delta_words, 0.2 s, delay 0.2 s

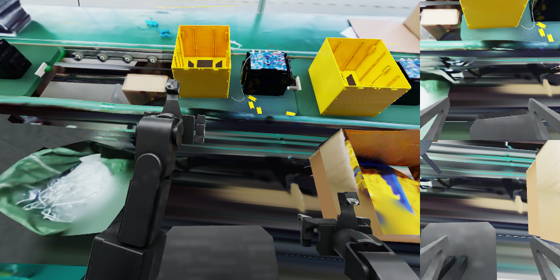R 275 513 53, 1 83 56, 100 0 -2, 99. L -85 426 283, 7 77 63, 99 0 -10, 99. Base. Camera 667, -1 88 48, 100 1 0

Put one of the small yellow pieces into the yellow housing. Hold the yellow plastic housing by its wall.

R right 0 L right 0 B520500502
